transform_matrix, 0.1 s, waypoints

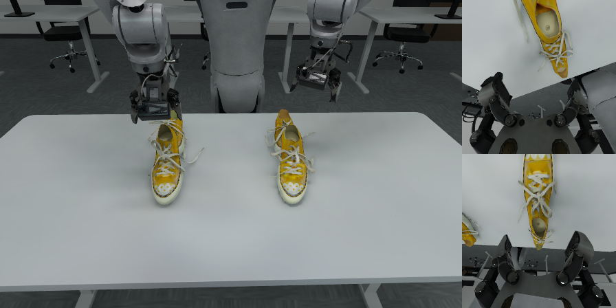R 472 -212 179, -5 0 -100, 10 -100 0, 112. L 369 224 201, -1 0 -100, -50 -86 0, 116. Camera 1121 -27 559, -80 1 -60, 1 100 1
right matrix: 0.994 0.097 -0.048 0.472 0.097 -0.995 -0.004 -0.212 -0.049 -0.001 -0.999 0.179; gripper: 0.112
left matrix: 0.864 -0.504 -0.007 0.369 -0.504 -0.864 0.003 0.224 -0.007 0.001 -1.000 0.201; gripper: 0.116

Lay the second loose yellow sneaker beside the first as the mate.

right matrix: 0.994 0.096 -0.047 0.432 0.096 -0.995 -0.004 -0.233 -0.047 -0.001 -0.999 0.207
left matrix: 0.865 -0.501 -0.003 0.369 -0.501 -0.865 0.009 0.224 -0.007 -0.006 -1.000 0.201; gripper: 0.117
